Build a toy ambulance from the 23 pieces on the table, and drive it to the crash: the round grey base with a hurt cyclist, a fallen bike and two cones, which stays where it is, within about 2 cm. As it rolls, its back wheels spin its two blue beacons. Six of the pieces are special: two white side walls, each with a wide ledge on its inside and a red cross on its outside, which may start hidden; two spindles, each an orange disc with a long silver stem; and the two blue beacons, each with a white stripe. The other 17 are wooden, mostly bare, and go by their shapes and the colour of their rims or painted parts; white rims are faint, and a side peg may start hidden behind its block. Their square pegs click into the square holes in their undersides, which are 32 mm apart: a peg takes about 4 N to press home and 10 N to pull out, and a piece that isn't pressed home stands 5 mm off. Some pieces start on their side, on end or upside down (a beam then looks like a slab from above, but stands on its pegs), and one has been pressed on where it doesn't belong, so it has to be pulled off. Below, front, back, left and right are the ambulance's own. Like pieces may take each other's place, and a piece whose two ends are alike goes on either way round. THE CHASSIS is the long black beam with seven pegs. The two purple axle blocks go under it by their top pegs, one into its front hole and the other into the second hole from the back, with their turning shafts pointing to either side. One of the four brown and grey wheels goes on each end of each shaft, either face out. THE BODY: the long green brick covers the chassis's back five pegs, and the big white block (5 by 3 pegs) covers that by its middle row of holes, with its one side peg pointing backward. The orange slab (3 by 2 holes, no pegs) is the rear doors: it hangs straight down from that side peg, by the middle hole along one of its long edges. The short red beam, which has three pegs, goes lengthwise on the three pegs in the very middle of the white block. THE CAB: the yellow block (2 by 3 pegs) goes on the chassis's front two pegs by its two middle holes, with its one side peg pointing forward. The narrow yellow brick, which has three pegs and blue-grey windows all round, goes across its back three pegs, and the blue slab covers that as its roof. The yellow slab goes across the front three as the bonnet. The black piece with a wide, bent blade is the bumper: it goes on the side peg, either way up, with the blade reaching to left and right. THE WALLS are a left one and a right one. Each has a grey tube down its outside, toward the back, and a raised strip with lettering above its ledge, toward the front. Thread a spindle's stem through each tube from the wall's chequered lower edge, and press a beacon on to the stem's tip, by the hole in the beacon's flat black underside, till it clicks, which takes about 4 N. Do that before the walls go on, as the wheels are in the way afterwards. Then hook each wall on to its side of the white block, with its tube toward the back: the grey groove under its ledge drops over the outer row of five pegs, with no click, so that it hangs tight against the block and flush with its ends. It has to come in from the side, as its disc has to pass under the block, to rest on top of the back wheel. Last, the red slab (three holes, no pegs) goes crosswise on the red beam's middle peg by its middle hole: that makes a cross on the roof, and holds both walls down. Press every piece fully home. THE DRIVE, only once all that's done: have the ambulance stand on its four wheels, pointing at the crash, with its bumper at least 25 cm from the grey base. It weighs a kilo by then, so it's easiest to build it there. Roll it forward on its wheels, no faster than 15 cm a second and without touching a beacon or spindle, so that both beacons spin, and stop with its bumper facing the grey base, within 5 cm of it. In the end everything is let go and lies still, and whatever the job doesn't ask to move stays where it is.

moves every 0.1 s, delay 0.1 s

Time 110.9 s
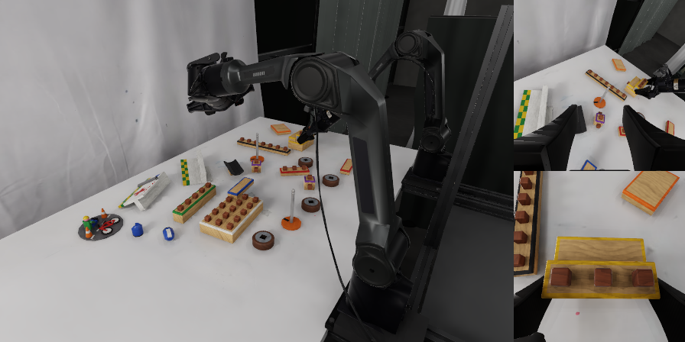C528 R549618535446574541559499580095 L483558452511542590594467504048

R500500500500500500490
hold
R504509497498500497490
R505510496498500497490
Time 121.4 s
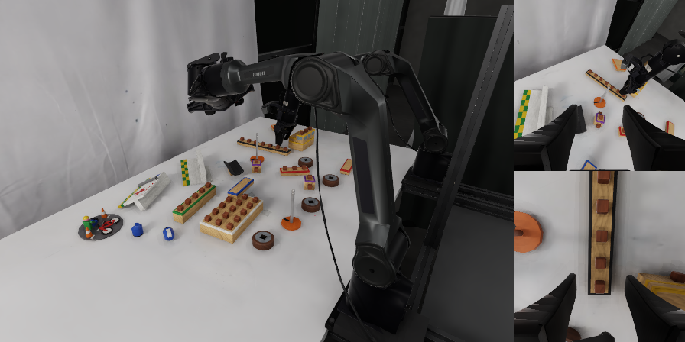C528 R526615520482598510549500587050 L483558452511542590594467504048

R497506500
R497509501500500502500
R496511501
R497513501
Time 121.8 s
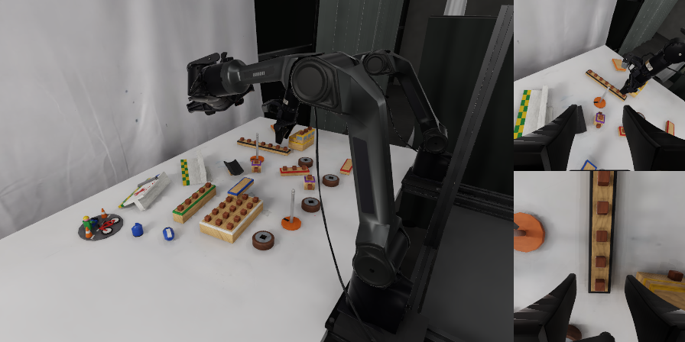C528 R525615520481598511549500587050 L483558452511542590594467504048

R498512500
R500511499
R501510499
R501509499
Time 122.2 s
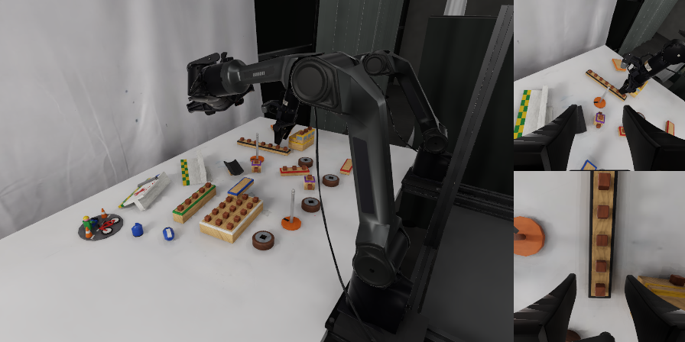C528 R525615521480597511549500587050 L483558452511542590594467504048

R501509499
R500508499
R500505499
R500502500
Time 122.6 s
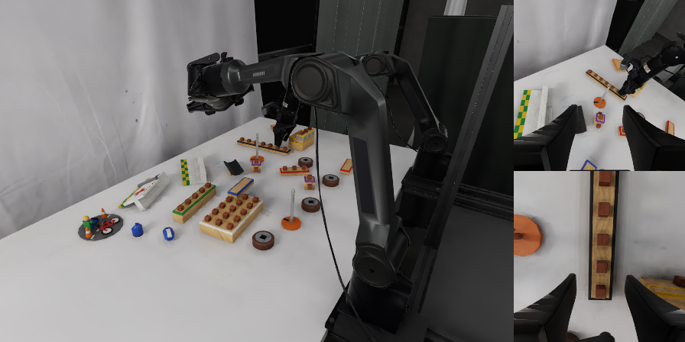C528 R525618520481598510549500587050 L483558452511542590594467504048

hold
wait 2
R499509500
R498517499
R498520499
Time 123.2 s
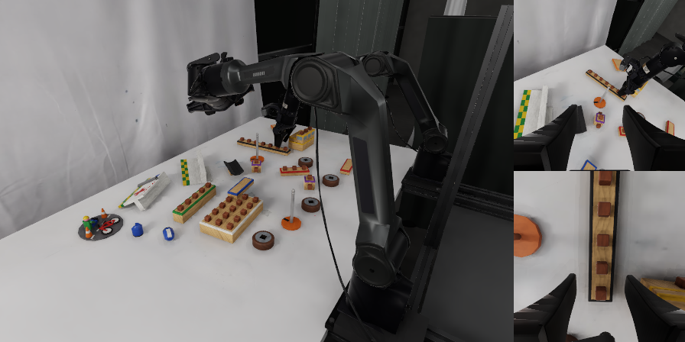C528 R524620521480598510549500587050 L483558452511542590594467504048

R498519499
R497515498
R497508498
R498506499
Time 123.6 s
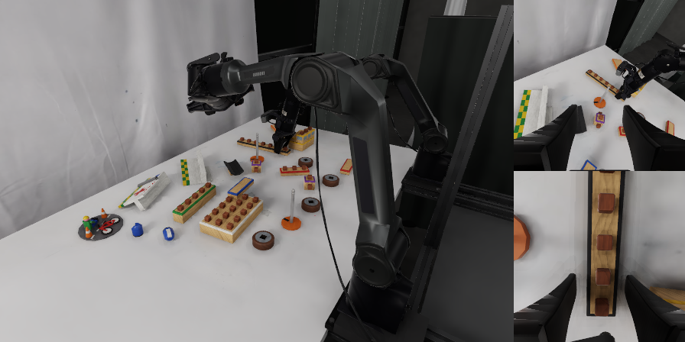C528 R524625521481598510549500587050 L483558452511542590594467504048

R498506498
R498508498
R498509498
R498510498
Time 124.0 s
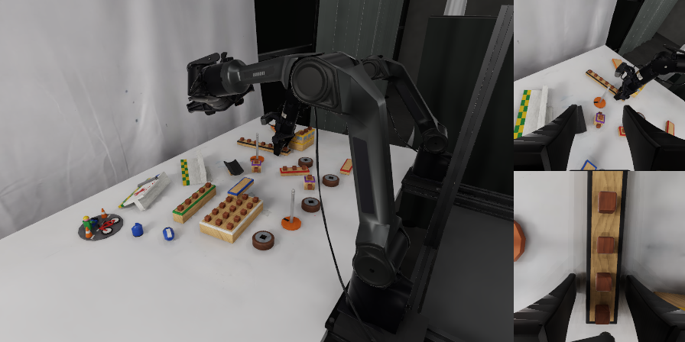C528 R524627521481598510549500587050 L483558452511542590594467504048

R498507498
R499506498
R500506497
R500507497
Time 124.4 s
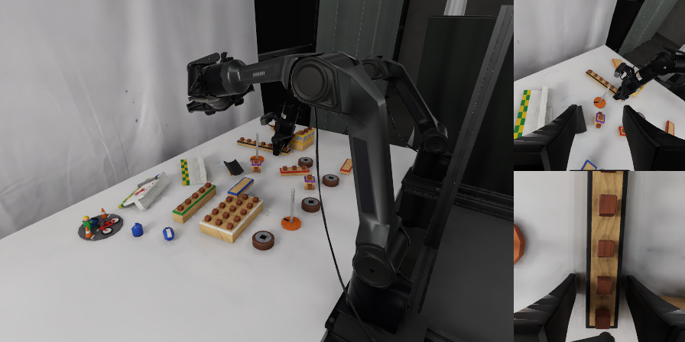C528 R523627521480597511549501587050 L483558452511542590594467504048

R500507497
R500506497
R500506497
R500506497
R500506497
R500506497
R500506497
R500506497
R501506498
R504500496499500498500
R507493495498500497500
R506485495
R505477495499500498500
R503468496
R498461499502500502500
R495465501502499503500
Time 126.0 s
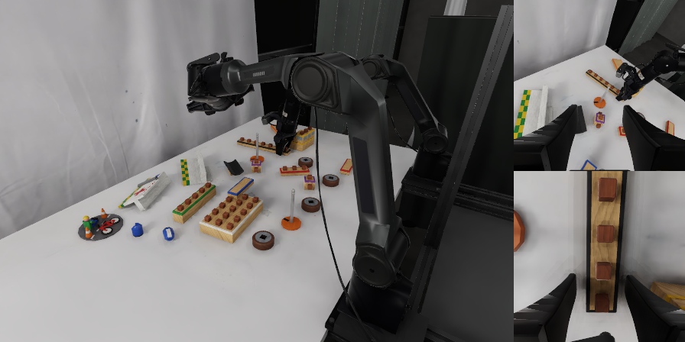C528 R526624520483598509549500587050 L483558452511542590594467504048

R496474501502500503500
R497483500
R498486500
R498486500
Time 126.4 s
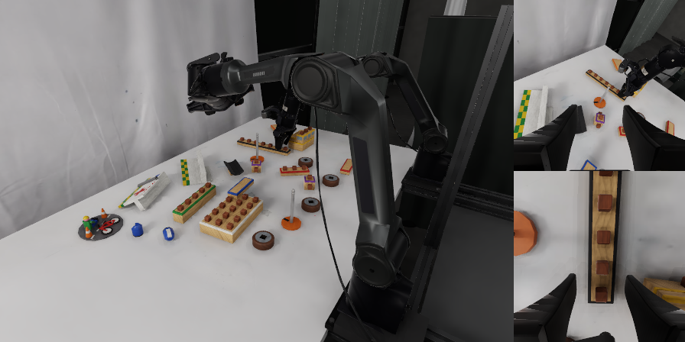C528 R525620520482598509549500587050 L483558452511542590594467504048

R498486500
R498488500
R498492500
R499496500
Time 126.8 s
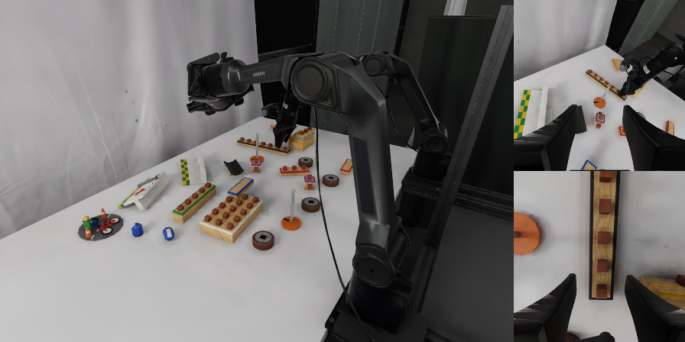C528 R525617520481598510549501587050 L483558452511542590594467504048

hold
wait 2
R497499501503500505500
R494498502505500509500
R489491506508500515500
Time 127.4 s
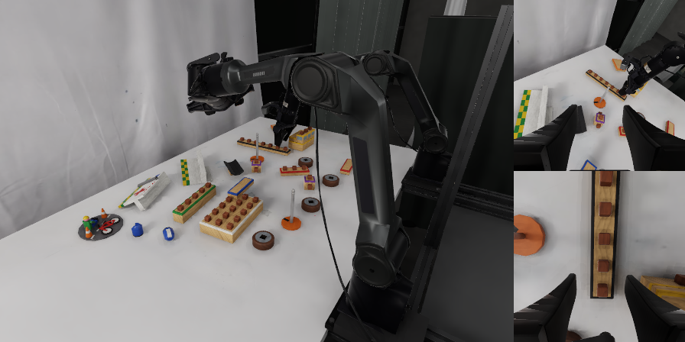C528 R524616520477597512549501587050 L483558452511542590594467504048

R485485509511500518500
R487493509509500514500
R490502507506500509500
R494511504503499504500
